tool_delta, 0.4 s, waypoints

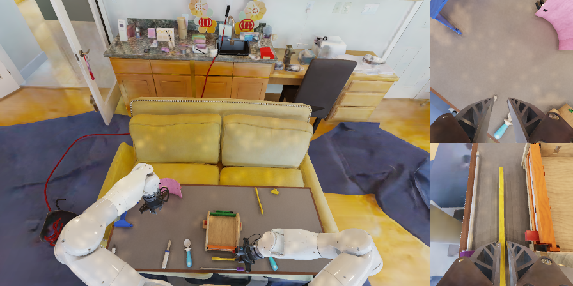R 147 1221 320, -50 87 1, 3 0 100, 6. L -249 1042 488, 0 100 -1, 72 1 70, 17. Camera 1451, 2 74 67, 100 -3 0

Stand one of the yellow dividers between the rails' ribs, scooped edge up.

R516499473500500500494 L500500500500500500499
